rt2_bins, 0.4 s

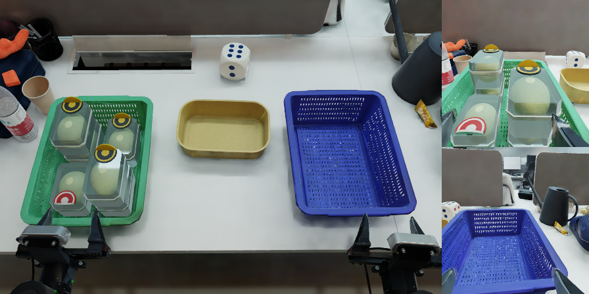R 248 -317 174, 100 -7 -2, -7 -100 2, 88. L 251 304 177, 100 0 -2, 0 -100 0, 88. Camera -1 4 872, 51 1 -86, 2 -100 0

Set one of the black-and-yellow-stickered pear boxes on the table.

0 137 156 148 132 173 133 0 133 125 140 128 166 128 0
